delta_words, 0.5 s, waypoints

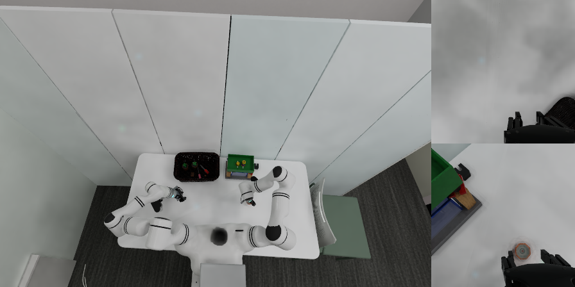R 234 1404 410, 21 96 17, 64 0 -77, 50. L -181 1350 419, 31 93 20, -53 -1 85, 27. Camera 1462, 1 86 50, 100 -1 0

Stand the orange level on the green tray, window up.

R right 5 down 41 away 3 cw 1 open 1 L right 0 tipaway 0 close 1
